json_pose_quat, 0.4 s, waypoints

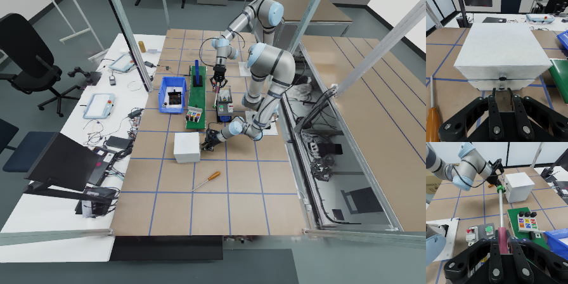R 397 283 265, 9 62 -78, 99 -14 0, 20. L 489 658 91, 64 4 -76, 6 -100 0, 31. Camera 461 1142 1032, -4 -49 -87, -100 0 5
{"right": {"position": [0.397, 0.283, 0.265], "rotation": [0.216, -0.712, -0.620, -0.250], "gripper": 0.020}, "left": {"position": [0.489, 0.658, 0.091], "rotation": [0.010, -0.939, -0.031, -0.343], "gripper": 0.031}}

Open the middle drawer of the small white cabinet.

{"right": {"gripper": 0.000}, "left": {"position": [0.493, 0.659, 0.088], "rotation": [0.011, -0.939, -0.031, -0.343], "gripper": 0.032}}
